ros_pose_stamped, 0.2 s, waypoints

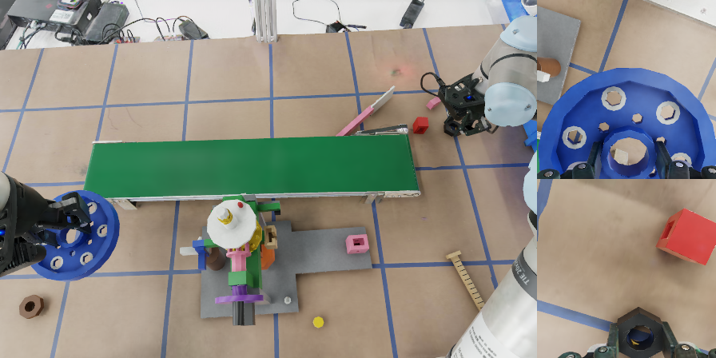R 660 -481 15, 0 0 -100, 94 33 0, 38. L 336 326 268, 2 -5 -100, -35 94 -5, 49. Camera 179 -22 807, 41 3 -91, -2 -100 -5
right_pose: {position: {x: 0.6599, y: -0.4810, z: 0.0152}, orientation: {x: 0.579, y: 0.816, z: -0.001, w: 0.002}}
right_gripper: {position: 0.0379}
left_pose: {position: {x: 0.3356, y: 0.3260, z: 0.2681}, orientation: {x: -0.176, y: 0.984, z: -0.025, w: 0.008}}
left_gripper: {position: 0.0493}

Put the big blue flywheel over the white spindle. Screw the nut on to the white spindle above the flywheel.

right_pose: {position: {x: 0.6600, y: -0.4810, z: 0.0152}, orientation: {x: 0.579, y: 0.815, z: -0.001, w: 0.002}}
right_gripper: {position: 0.0000}
left_pose: {position: {x: 0.3186, y: 0.2377, z: 0.3429}, orientation: {x: -0.055, y: 0.998, z: -0.036, w: 0.011}}
left_gripper: {position: 0.0090}
